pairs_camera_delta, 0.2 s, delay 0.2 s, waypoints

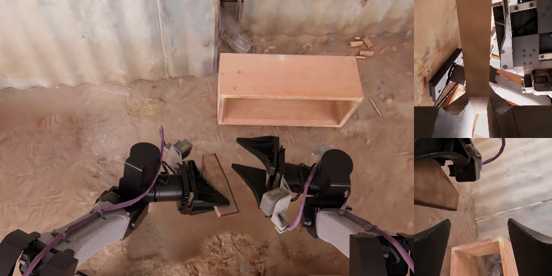R 69 39 745, -98 -18 8, 9 -78 -62, 70. L 32 135 738, 95 2 31, 27 -60 -75, 13. Camera 864, 1 -43 -90

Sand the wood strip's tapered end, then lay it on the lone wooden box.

R: position x=+3 y=+16 z=-24 rotation rx=+5.1 ry=-0.4 rz=+1.9 grip=-1 | L: position x=-9 y=-20 z=-64 rotation rx=-5.9 ry=+14.4 rz=+5.6 grip=-13
